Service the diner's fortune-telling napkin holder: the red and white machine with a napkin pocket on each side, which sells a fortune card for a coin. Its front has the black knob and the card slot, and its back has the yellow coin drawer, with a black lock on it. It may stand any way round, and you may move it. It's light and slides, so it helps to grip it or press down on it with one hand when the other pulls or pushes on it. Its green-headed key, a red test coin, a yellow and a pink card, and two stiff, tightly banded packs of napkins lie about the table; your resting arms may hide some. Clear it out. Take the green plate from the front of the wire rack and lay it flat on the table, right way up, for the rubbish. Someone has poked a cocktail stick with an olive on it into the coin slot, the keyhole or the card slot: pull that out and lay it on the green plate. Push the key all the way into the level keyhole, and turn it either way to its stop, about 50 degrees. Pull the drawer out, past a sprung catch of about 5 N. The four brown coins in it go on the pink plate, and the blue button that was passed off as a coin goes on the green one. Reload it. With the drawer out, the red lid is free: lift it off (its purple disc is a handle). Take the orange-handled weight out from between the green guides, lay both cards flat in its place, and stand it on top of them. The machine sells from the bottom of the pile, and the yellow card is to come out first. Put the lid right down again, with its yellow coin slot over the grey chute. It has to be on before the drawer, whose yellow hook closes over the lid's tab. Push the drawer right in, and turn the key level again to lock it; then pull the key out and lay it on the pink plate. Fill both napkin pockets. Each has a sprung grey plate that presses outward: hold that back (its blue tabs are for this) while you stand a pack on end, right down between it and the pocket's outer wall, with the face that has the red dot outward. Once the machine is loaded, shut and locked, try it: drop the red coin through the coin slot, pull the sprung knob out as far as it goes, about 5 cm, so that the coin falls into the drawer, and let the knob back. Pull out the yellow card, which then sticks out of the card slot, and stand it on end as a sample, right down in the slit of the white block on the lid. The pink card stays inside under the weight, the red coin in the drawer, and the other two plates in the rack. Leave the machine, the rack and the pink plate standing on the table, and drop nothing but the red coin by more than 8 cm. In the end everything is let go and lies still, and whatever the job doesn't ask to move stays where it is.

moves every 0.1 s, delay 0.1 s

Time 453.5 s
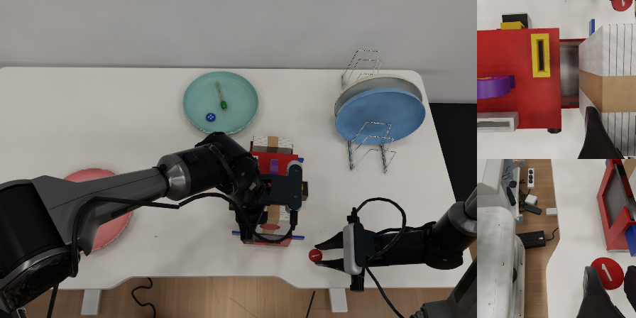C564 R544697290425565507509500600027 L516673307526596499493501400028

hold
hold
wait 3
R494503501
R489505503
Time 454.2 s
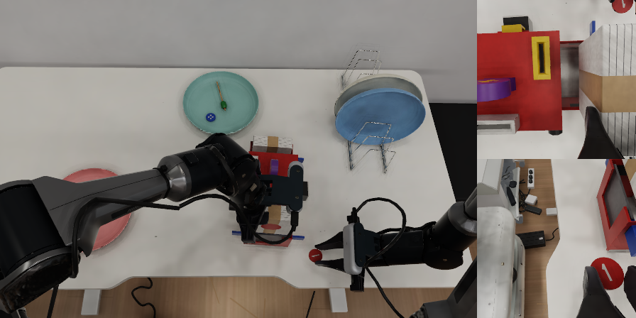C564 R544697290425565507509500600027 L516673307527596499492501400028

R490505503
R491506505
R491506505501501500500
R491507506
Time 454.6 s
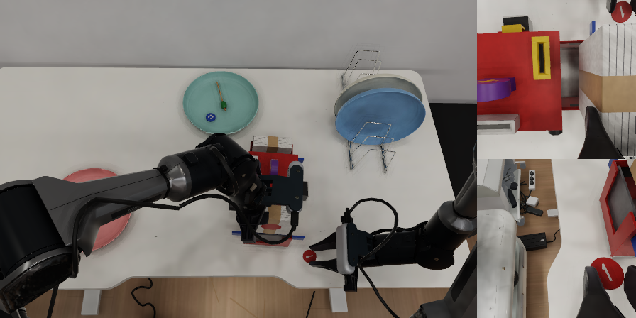C564 R541698290424565506510502600027 L516673307527596499492501400028

R494505506
R495505506
R495505507
R494506507
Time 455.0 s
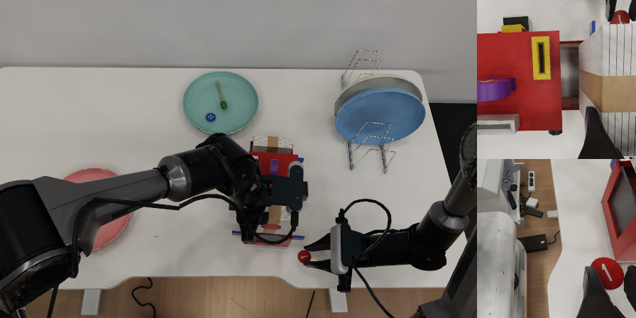C564 R539700291424565506510502599027 L516673307526596499492501400028

R493506508502499500500
R495505507
R497503506
R499502506
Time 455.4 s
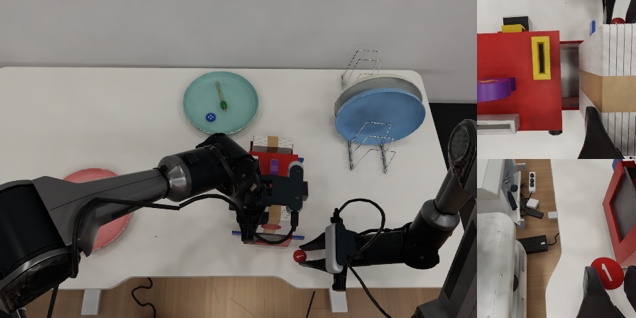C564 R537701291424564506510502599027 L516673307526596499492501400028

R500502505
R500502505
R500502505
R500501504
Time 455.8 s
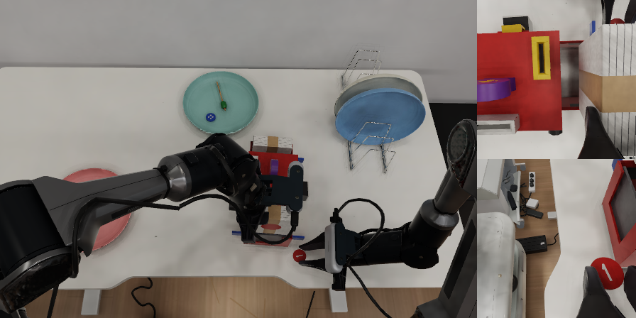C564 R537702292424564506510502600027 L516673307526596499492501400028

R500501503
hold
hold
hold
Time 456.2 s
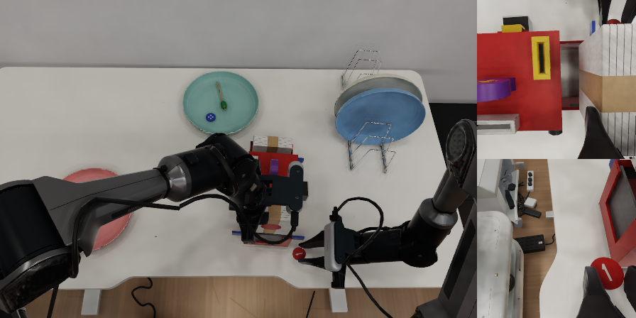C564 R537702293424564507510501600027 L516673307526596499492501400028

hold
R501501501
R502501502501499500500
R503502505
R503501506501498500500
R503501509
R503501510
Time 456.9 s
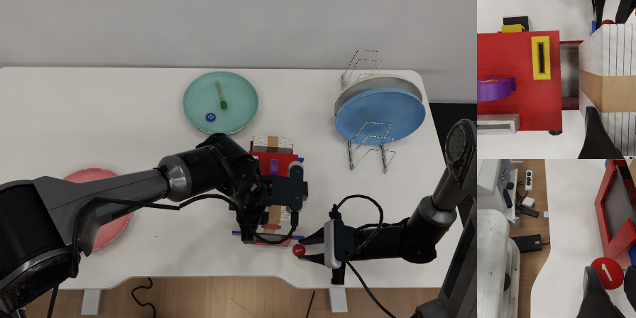C564 R537702295423564507507498600027 L516673307526596499492501400028

R504500512
R504500512
R504500510
R504500510
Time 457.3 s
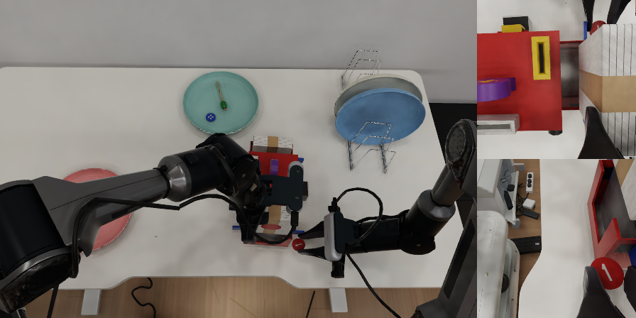C564 R537702298423563506507500600027 L516673307526596499492501400028

R504500510
R504499509
R503499510
R503499510
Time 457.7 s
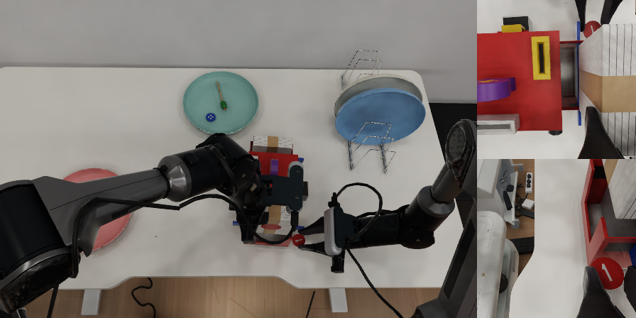C564 R537703300423563506508500600027 L516673307526596499492501400028

R503499508
R503499506
R503499504
R503499503
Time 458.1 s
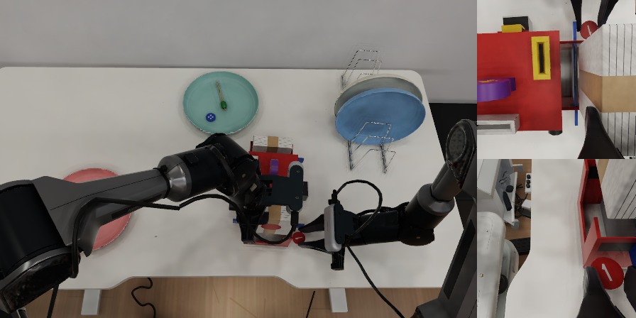C564 R538703301423563506508501600027 L516673307526596499492501400028

R503499503
R503499503
R502499503
R501499502
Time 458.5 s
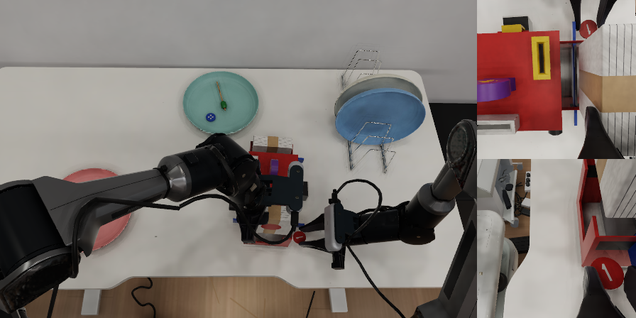C564 R538703302423564506508500600027 L516673307526596499492501400028

hold
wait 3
R500500501
R500500503
R500500503
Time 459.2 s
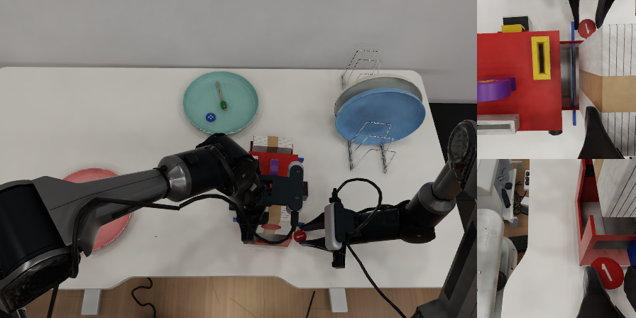C564 R538702302424564506508500600027 L516673307526596499492501400028

hold
hold
hold
L501502500
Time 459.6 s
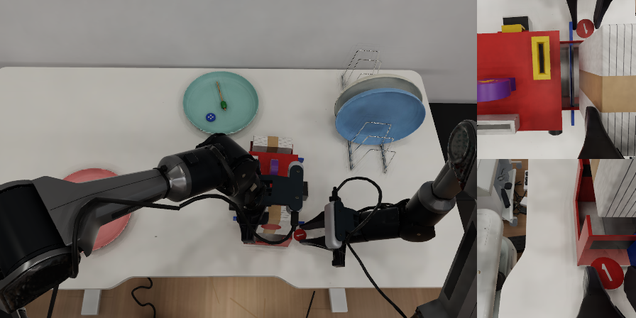C564 R538702303424564506508500600027 L516673307526596499492501400028

L502503500
L503505500500499500490
L503505501500498499490
L502506501
L501508502
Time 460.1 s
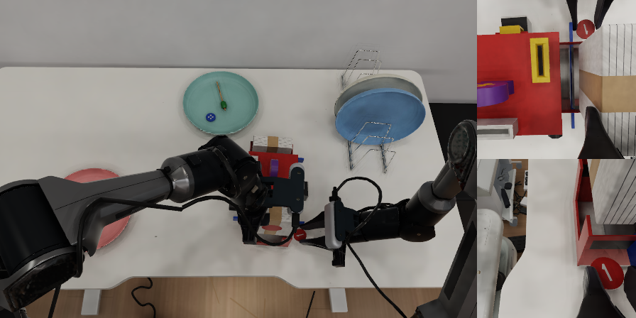C564 R538702303424564506508500600027 L517674307527596500492502400028

L500509501
L500509501
L500509501
L501509502
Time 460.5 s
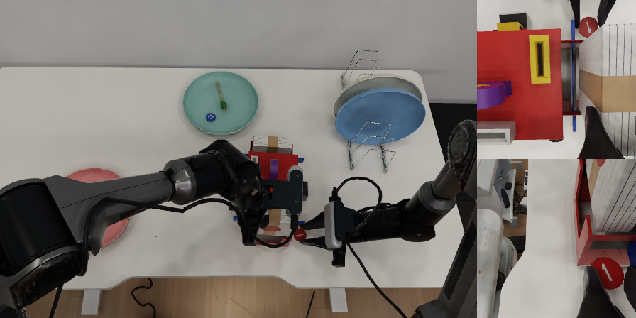C564 R538702303424564506508500600027 L517677307526596500492502400028

L501506502
L500506502
L500507502
L500509501
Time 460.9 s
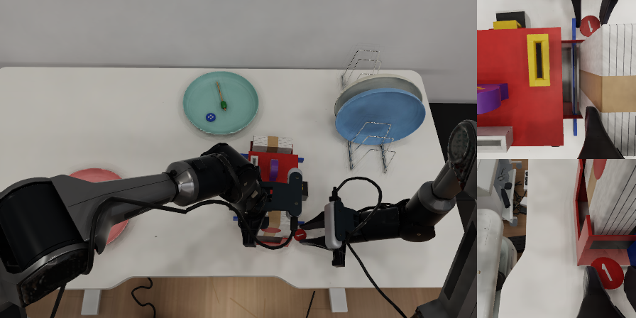C564 R538702303424564506508500600027 L517680307526596500492502400028

L500509502
L500509502
L500509502
L499507502
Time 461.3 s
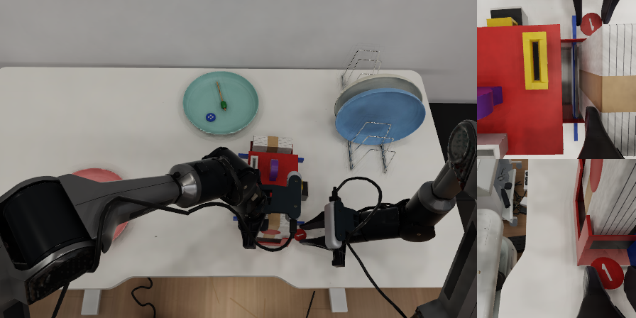C564 R538702303424564506508500600027 L517683307526596500492502400028

L499506502
L499507502
L500508503
L499509503
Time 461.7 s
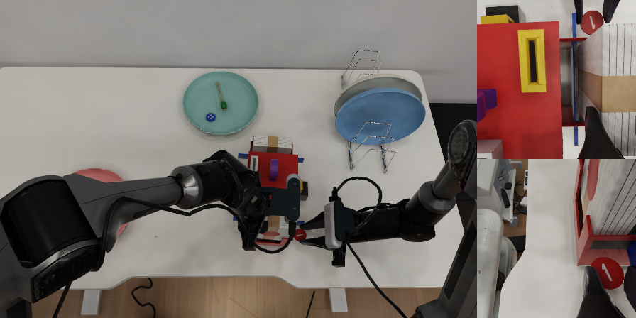C564 R538702303424564506508500600027 L517685307527596500492502400028

L499509503
L499509503
L499507503
L499507503
